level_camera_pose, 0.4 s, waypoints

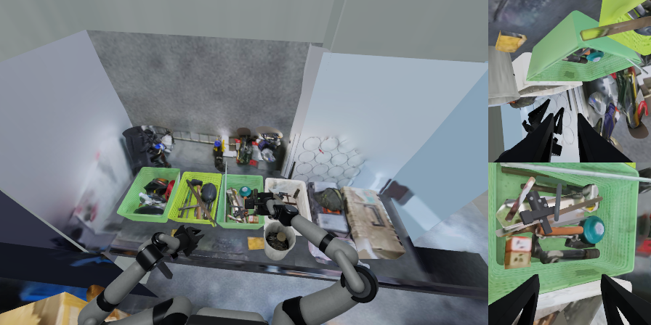R 86 844 553, -39 76 52, 0 -57 82, 53. L -164 814 381, 51 62 60, -64 -19 74, 21. Camera 1044, 2 71 70, 100 -2 0
R522711388461576552500443582053 L459704345551562560436481574021

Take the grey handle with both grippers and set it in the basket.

R526709386463577552500444583054 L459704345551562560436481574023
